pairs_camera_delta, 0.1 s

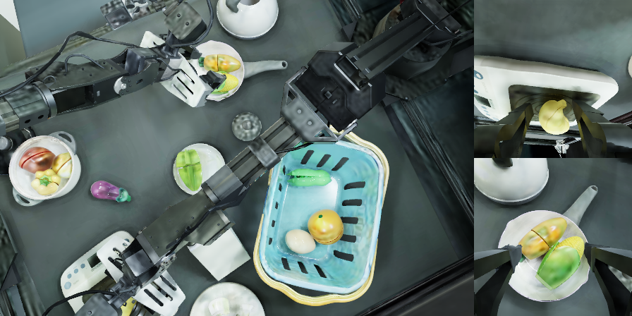R -51 -169 716, 59 -27 76, 66 70 -26, 61. L -176 232 671, -35 56 75, 77 63 -12, 47. Camera 753, 1 -17 -99

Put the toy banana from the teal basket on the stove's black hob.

R: position x=+0 y=+0 z=+0 rotation rx=+0.1 ry=+0.0 rz=+0.0 | L: position x=+0 y=-5 z=-7 rotation rx=+0.0 ry=-0.1 rz=+0.2 grip=+1
